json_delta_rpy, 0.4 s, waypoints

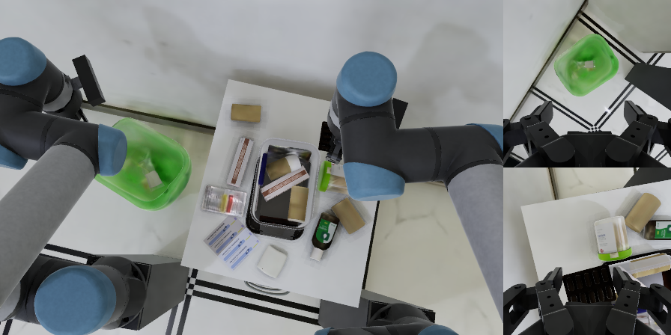R 375 -110 158, -1 -7 -100, -97 23 -1, 59. L 353 427 85, 0 0 -100, -84 -54 0, 85. Camera 125 27 1003, 19 3 -98, 16 -99 0

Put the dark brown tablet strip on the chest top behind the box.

{"right": {"position": {"x": 56.2, "y": -78.5, "z": -112.8}, "rotation": {"roll": 0.0, "pitch": 0.2, "yaw": -0.1}, "grip": 0.51}, "left": {"position": {"x": -0.6, "y": 0.0, "z": 0.1}, "rotation": {"roll": 0.1, "pitch": 0.0, "yaw": -0.1}}}
